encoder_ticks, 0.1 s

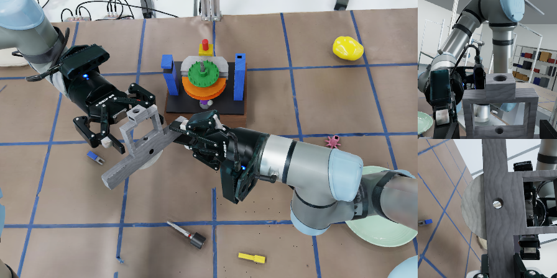R joints 99 -68 132 -224 -32 -89, 442 57 270, 38 91 -19, 36 4 93, 28. L joints -83 -120 -80 -161 49 166, 414 110 316, -66 -75 2, -72 64 26, 86. Camera 177 -28 802, 42 4 -91, -1 -100 -5
3170,1272,3553,-506,1682,1036,28,1106,681,1136,221,2608,3939,86

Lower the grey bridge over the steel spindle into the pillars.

3170,1272,3553,-506,1682,1036,15,1106,681,1136,221,2608,3939,58
